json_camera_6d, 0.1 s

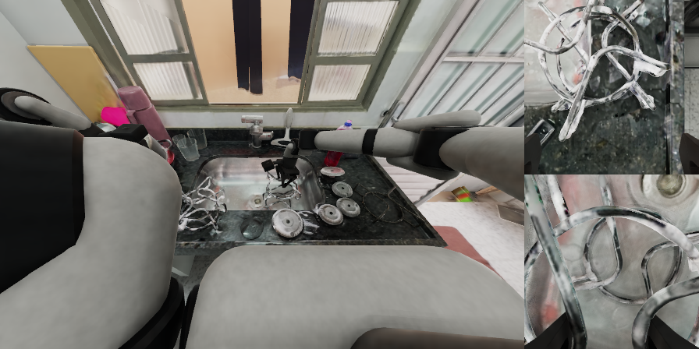R 90 35 649, -17 80 58, -27 -60 75, 42. L -299 2 372, 42 63 65, 0 72 -70, 80. Base. Camera 488, 1 -69 -72
{"right": {"position": [0.090, 0.035, 0.649], "rotation": [-0.948, 0.025, -0.319, -0.269, -0.600, 0.753], "gripper": 0.042}, "left": {"position": [-0.299, 0.002, 0.372], "rotation": [0.908, -0.291, -0.303, -0.003, 0.716, -0.698], "gripper": 0.080}, "base": [0.000, 0.000, 0.000]}

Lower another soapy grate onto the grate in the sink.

{"right": {"position": [0.088, 0.045, 0.664], "rotation": [-0.946, 0.026, -0.322, -0.273, -0.597, 0.754], "gripper": 0.000}, "left": {"position": [-0.299, 0.002, 0.372], "rotation": [0.908, -0.292, -0.301, -0.002, 0.715, -0.699], "gripper": 0.080}, "base": [0.000, 0.000, 0.000]}
